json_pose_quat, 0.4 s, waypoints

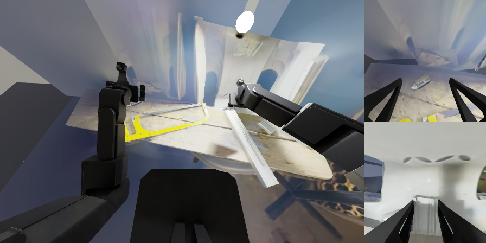R 612 -263 -20, 28 -3 -96, -9 -100 0, 46. L 598 265 124, 83 9 -55, 0 -99 -16, 99. Base. Camera 217 24 484, 50 2 -87, 0 -100 -2
{"right": {"position": [0.612, -0.263, -0.020], "rotation": [0.007, 0.988, -0.047, 0.144], "gripper": 0.046}, "left": {"position": [0.598, 0.265, 0.124], "rotation": [0.073, -0.881, 0.039, -0.466], "gripper": 0.099}, "base": [0.000, 0.000, 0.000]}

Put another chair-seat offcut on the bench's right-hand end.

{"right": {"position": [0.614, -0.256, -0.020], "rotation": [-0.005, 0.989, -0.015, 0.145], "gripper": 0.000}, "left": {"rotation": [0.074, -0.881, 0.038, -0.467]}}
